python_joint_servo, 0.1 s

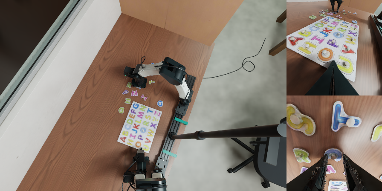R joints 1 115 70 -44 -2 79, 345 -245 16, -1 1 -100, -98 -21 1, 37. L joints 26 94 9 -12 62 89, 155 165 19, 34 -81 -47, -89 -44 13, 0. Camera 166 119 1115, 11 -27 -96, -92 -39 0
right.servo_j([0.019, 2.008, 1.213, -0.776, -0.029, 1.380])
right.gripper.move(0.037)
left.servo_j([0.446, 1.637, 0.150, -0.207, 1.079, 1.551])
left.gripper.move(0.000)

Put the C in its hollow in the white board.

right.servo_j([0.017, 2.000, 1.220, -0.775, -0.020, 1.378])
left.servo_j([0.449, 1.643, 0.152, -0.209, 0.955, 1.546])
